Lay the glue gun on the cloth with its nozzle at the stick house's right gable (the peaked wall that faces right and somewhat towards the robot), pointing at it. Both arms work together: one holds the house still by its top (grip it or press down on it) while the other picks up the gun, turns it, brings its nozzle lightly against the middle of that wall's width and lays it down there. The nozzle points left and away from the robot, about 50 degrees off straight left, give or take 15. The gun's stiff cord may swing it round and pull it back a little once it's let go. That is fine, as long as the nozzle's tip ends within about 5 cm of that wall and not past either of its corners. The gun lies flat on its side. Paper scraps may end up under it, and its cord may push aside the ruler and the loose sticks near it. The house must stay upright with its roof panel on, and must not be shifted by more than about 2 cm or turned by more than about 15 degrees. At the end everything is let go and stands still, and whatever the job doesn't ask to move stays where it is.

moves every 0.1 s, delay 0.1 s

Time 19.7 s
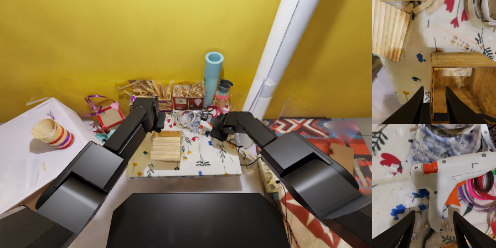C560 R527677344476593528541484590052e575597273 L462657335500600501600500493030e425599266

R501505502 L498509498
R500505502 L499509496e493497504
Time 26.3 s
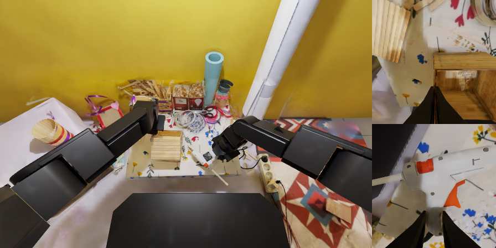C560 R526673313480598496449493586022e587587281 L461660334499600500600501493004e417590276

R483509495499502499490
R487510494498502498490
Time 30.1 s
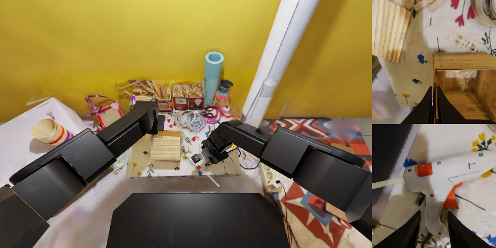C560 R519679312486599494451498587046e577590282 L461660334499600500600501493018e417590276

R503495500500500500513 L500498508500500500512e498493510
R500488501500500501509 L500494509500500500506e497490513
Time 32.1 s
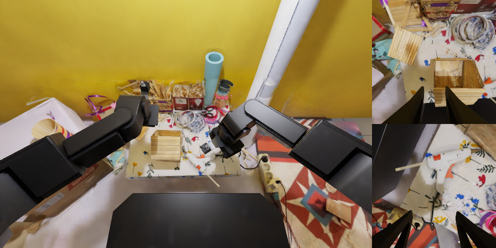C560 R526652311487599493451500587060e592586278 L461633333502595531600500492029e402583272

hold
hold
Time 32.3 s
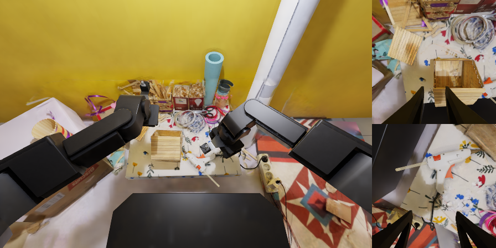C560 R526652311487599493451500587060e592586278 L461633333502595531600500492029e402583272

hold
hold
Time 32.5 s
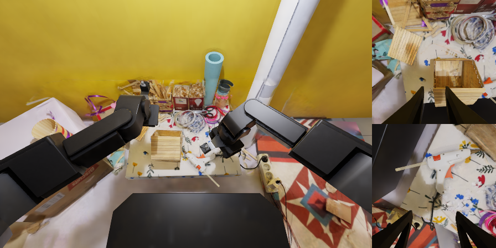C560 R526652311487599493451500587060e592586278 L461633333502595532600500492029e402583272

hold
hold
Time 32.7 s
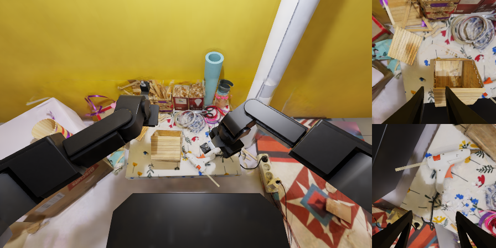C560 R526652311487599493451500587060e592586278 L461633333502595532600500492029e402583272

hold
hold
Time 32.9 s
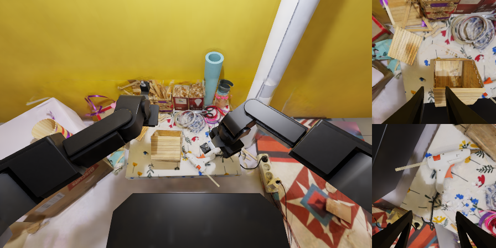C560 R526652311487599493451500587060e592586278 L461633333502595532600500492029e402583272

hold
hold
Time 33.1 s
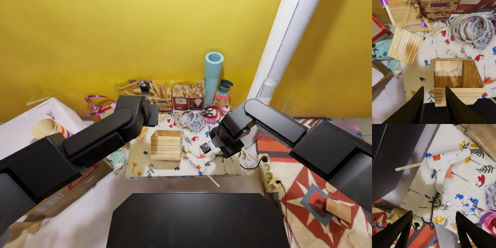C560 R526652311487599493451500587060e592586278 L461633333502595532600500492029e402583272

hold
hold
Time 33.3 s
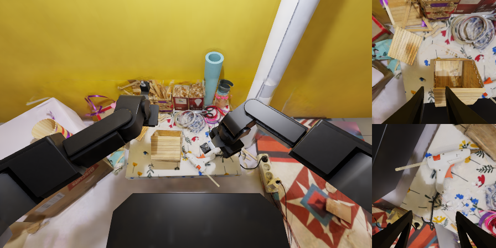C560 R526652311487599493451499587060e592586278 L461633333502595532600500492029e402583272

done
